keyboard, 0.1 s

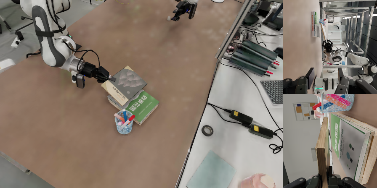R -104 721 600, 94 23 -26, -19 97 15, 13. L 282 667 1192, -60 0 -80, 0 -100 0, 51. Camera 848, 5 81 58, 100 -7 0

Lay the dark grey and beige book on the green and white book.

R> f7 w1 x13 L> a1 w1 x1
